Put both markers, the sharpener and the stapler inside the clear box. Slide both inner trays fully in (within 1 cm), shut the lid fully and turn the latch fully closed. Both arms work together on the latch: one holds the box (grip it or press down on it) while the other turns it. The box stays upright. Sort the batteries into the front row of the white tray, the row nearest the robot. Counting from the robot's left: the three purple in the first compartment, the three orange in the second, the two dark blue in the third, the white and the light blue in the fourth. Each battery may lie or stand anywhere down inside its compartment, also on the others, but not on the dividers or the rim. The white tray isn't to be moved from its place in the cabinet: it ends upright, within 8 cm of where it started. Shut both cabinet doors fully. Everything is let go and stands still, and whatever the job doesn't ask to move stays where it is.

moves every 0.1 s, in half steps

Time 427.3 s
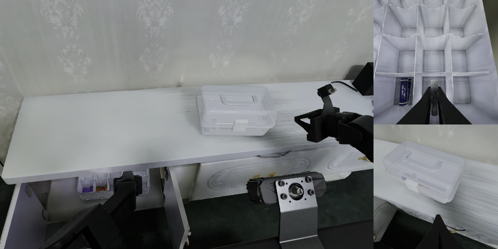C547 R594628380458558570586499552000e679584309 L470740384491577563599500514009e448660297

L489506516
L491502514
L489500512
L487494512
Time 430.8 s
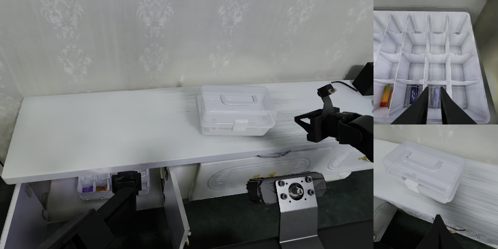C547 R594628380458558570586499552000e679584309 L469729383487567573598501517016e444660290

L533512388506500499500
L532506376510498500500
L527498369509500498484e485524383
L521492368505502497484e481514382
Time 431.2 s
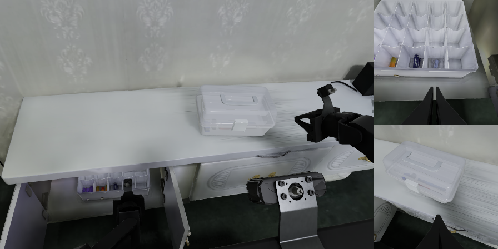C547 R594628380458558570586499552000e679584309 L473730361484562577598501519002e440663273

L483466384501502496500
L457444403496506497500
L424420431492506498500
L417412448488508498500
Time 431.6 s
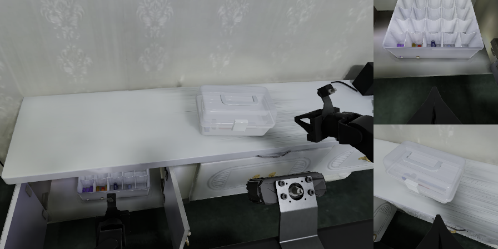C547 R594628380458558570586499552000e678585310 L462720344487566574599501516000e427653258

R478514487496496497500 L414408452486512497500
R458530475493492494500 L406406450486512497500
R418556451487482491500 L403406447486512499500
R401572435484480489500 L402406449484512501500
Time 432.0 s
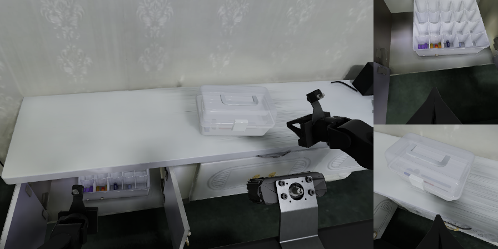C547 R587634376460562567585497553000e674587319 L443702336495574567600499508000e412626250

R383582423480476488500 L405410444481516502500e455336458
R376584420480474488500 L401412443483520505500e470326467
R376586418480472486500e379572635 L401418435479522504500
R378586416478474485500e363582623 L393420433476526507500
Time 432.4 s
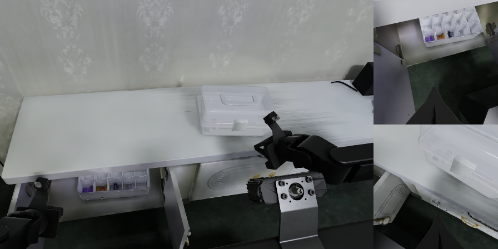C547 R565650364459573554577495564000e654596345 L428684325509582557599497490000e406593245

R383590415476476487500 L376434436479522512500
R381582423482474486500 L372450439481516512500
R388584428483478484500 L376484448484506509500
R391588435483482484500 L378508459489500506500
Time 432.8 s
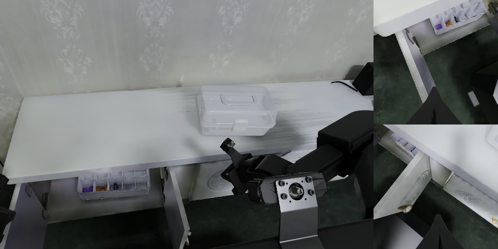C547 R543665349459583538565498576000e624610361 L408673316512587548597499476000e408572247

R401588443484484487500e370580518 L396536471493496503500
R416588452488486487500e396578501 L411554478497494504500
R449600471492496490500 L458576487
R468602485497498493500 L482584490
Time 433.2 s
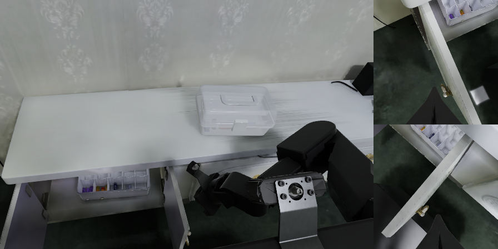C547 R527682340461588528558500581000e604624362 L395683313510588547597501477000e407581245

R489588496 L502574492
R498570502 L502560492
R494534501 L495532493
R498514500 L493512494
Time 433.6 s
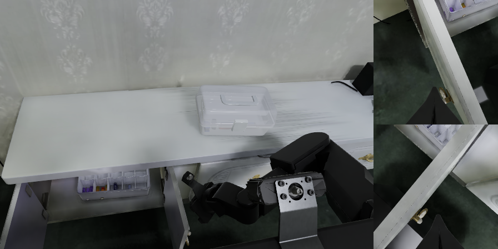C547 R527693340463589528559499580000e604631360 L396692313511588547598499478000e406591245

R496502497 L493502496
R496502497 L493502496
R496502497 L495502495
R496502497 L495504495
R498502498 L495504495
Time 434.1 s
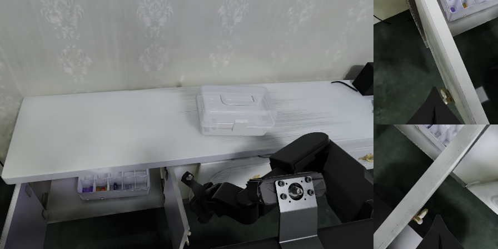C547 R526693340463589528559499581000e603631360 L396692313510588547598500479000e406591245

L497502495
L501504496
L503502496
hold
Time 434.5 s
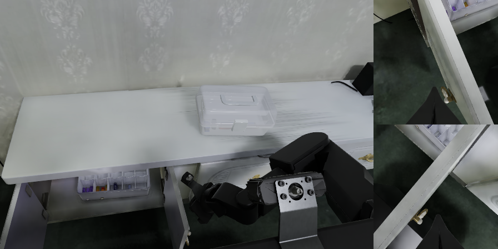C547 R526693340463589528559499581000e602631359 L395692313510588547598500479000e406591245

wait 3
R479500494 L520502502
R460500488502500502500 L540502504502498500500
R432504484506502511500 L573504511509496496500
R425508487511504517500 L593506515516496491500
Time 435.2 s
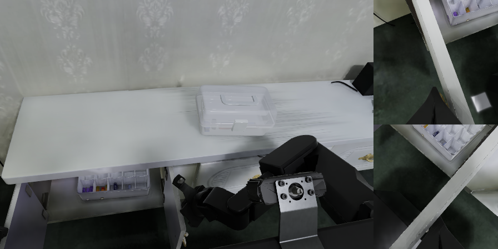C547 R517694338459585531560499580000e595635358 L400694315505585552599503484000e406592245

R409516496516506522500 L604508521522492490500
R395516503519508526500 L618514530527488489500
R394520521521510527500e452572447 L624518544531488488500
R398520540523512527500e462568445 L628522555534488485500
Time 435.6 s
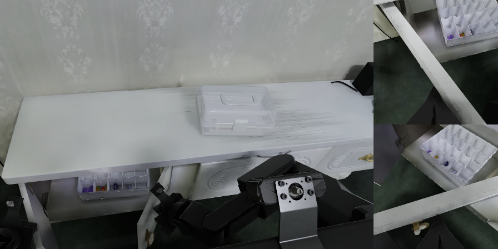C547 R496696338443569545561499579000e583648349 L415696323498572569600505497000e406600244

R414524562521516527500 L609520565533488488500
R423522578525514528500 L589512575537488491500
R439520589525514528500 L563500589540486496500
R454524593523514525500 L548496596541486498500
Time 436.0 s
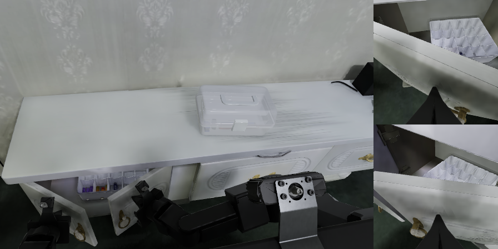C547 R479699349432545557564500577000e578657340 L430700336493554584600502507000e411623243

R472522584519514518500 L528498592537486499500
R483520574512514511500 L511504584533484501500
R490508557507510506500 L494502566522486503500e534570521
R494502548502508500500 L493502554512490502500e528550520
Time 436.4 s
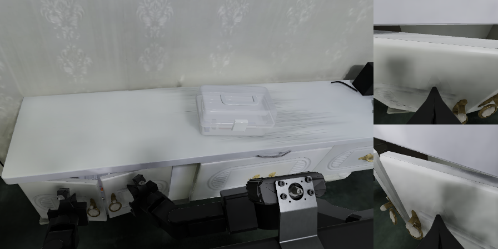C547 R474702359432535564568499573000e576660337 L435702349486537592599500515000e418640247

R497498536 L487494542508492502500
R497494532e500500498 L488488540506492501500
R497488534e500498500 L487486534504494501500
R499488535499506504500 L492488529
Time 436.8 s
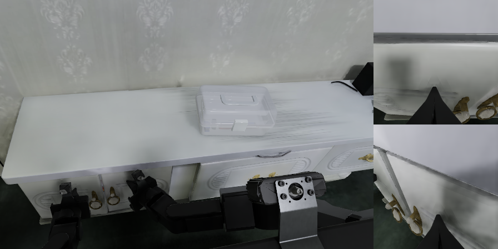C547 R473702363432535565568498573000e575660337 L434702354482536592598499519000e421645249

R500494520 L490488527
R501492515 L492490527504498503500
R502492511 L496490522
R502492511 L499490516
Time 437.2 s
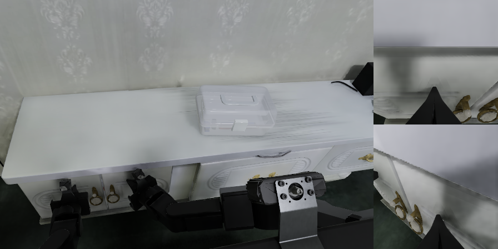C547 R473702364432535565569498573000e575660337 L433702356481535592598500520000e421645250

R502492511 L498490512
R502492511 L498490512
R500492508 L498490512
R501496506 L500490512
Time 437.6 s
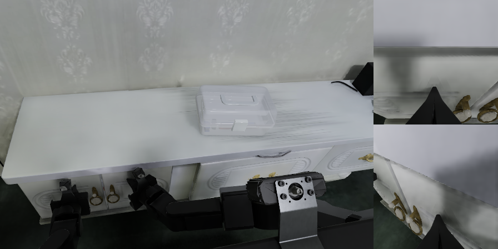C547 R473702365433535565569499572000e575660337 L433702356481535592598500520000e421645250

R499496504 L498490512
R501496504 L498490510
R501496504 L496490509
R499496504 L496490509
R501496504 L498490510
R501496504 L498490510
R500496502 L498490510
R499496504 L498490510
R500496502 L498490510
R500496502 L498490510
R512490482 L499484487
R525484460 L500478463
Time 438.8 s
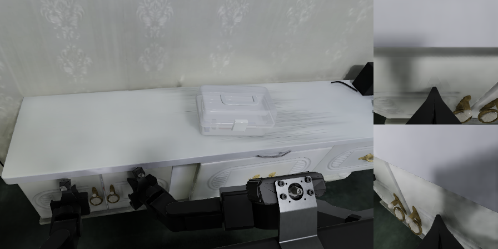C547 R474700365434534567571500570000e576660337 L432701356480534592598500521000e421644249

R538480426 L505470429
R549490400 L508472402
R546496387496492499500 L515472405
R541494390496492499500 L519470416
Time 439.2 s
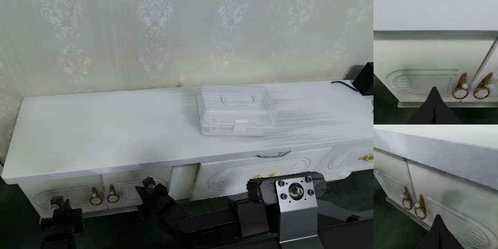C547 R483694353435533568572498569000e582662336 L432697340480534592598501521000e418637240

R532494415496494499540e526524475 L517474438501502496540
R525500430496494499540e523522476 L514480450498502498540e493468464
R520512453494496499536 L510486473498502498536
R512514472496496497516 L507490487500502498516
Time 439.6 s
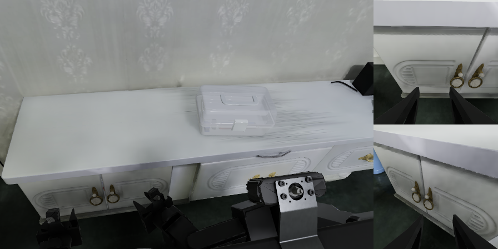C547 R486692344434533567571499570042e584665333 L434695332480534592598500522042e417632234

R510516482 L502490498
R508514481 L505492497
R506514481 L505494497
R506514481 L505494497
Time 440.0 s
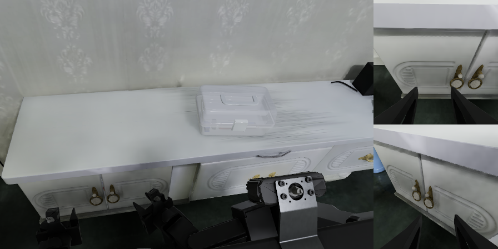C547 R486693344434534567571499571044e584665333 L434694332480534592598500521045e416632234

R507512487 L503496496
R506508491 L503496496
R503502496
hold
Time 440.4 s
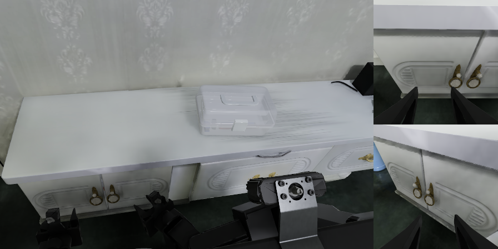C547 R487694342433534566570499571044e585665333 L434694332481534592598500521045e416631234

hold
hold
hold
hold
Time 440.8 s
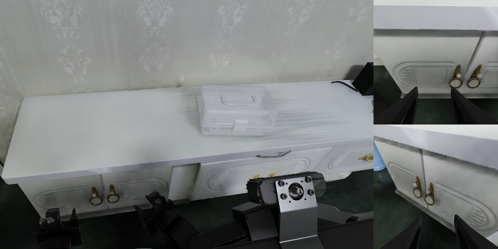C547 R487694342433535566570499571044e585665333 L434694332481534592598500521045e416631234

hold
hold
hold
hold
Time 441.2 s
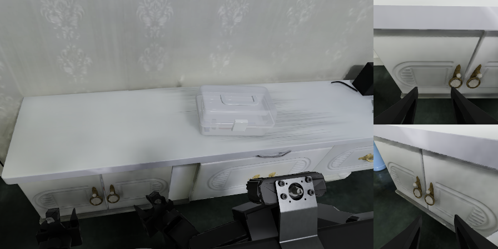C547 R487694342433535566570499571044e585665333 L434694332481534592598500521045e416631234

hold
hold
hold
hold
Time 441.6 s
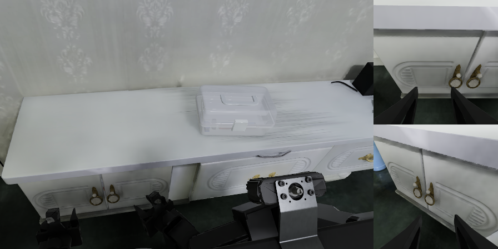C547 R487694342433535566570499571044e585665333 L434694332481534592598500521045e416631234

done
